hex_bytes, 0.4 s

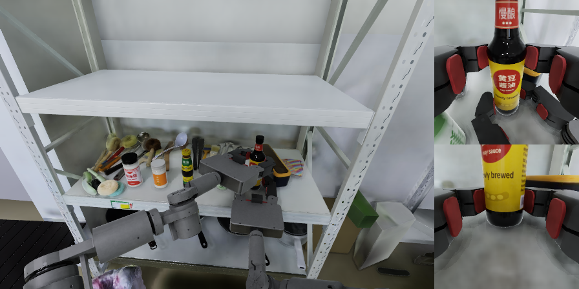R 177 590 728, 15 2 99, 99 1 -15, 52. L 179 479 726, 60 24 76, 77 5 -63, 48. Base. Camera 625, 1 50 87, 100 -1 0

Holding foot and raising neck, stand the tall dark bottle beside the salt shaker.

7F87FF7FF8017FB7F48DD7F781D8027F88027F39CA800800800
